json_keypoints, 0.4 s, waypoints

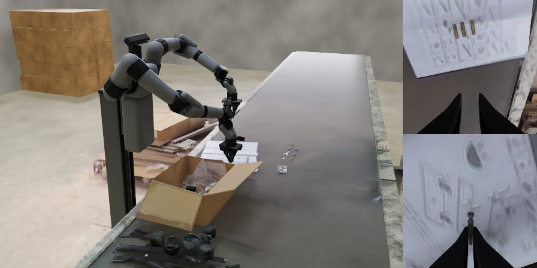R 422 136 19, 1 8 -100, 97 -26 -1, 5. L 350 392 176, 0 0 -100, -100 -2 0, 18. Camera 903 -1660 839, -32 89 -34, 94 34 0
{"right": {"points": [420.9, 126.8, 138.9, 410.3, 139.3, 19.4, 434.2, 133.0, 19.2]}, "left": {"points": [350.3, 391.9, 295.5, 331.0, 391.7, 175.6, 369.0, 392.3, 175.5]}}

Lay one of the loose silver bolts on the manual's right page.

{"right": {"points": [421.0, 128.8, 137.8, 406.3, 142.8, 18.2, 440.3, 134.2, 18.2]}, "left": {"points": [350.4, 391.9, 295.6, 330.5, 391.7, 175.7, 369.8, 392.4, 175.6]}}
